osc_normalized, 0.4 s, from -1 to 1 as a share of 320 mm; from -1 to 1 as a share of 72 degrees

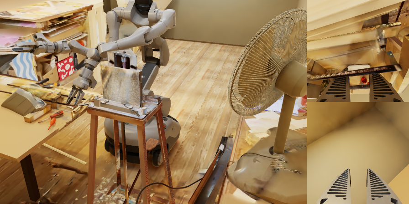R 746 -454 327, 96 -20 21, -2 -78 -62, 48. L 732 -109 10, 63 -16 -76, 24 97 0, 60. Base. Camera 1926 997 825, -81 -38 -46, -43 90 0

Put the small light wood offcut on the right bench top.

[0.000, 0.000, 0.000, 0.000, 0.000, 0.000, 0.18, 0.002, 0.000, 0.001, 0.001, 0.000, 0.001, -0.26, 0.000, 0.000, 0.000]
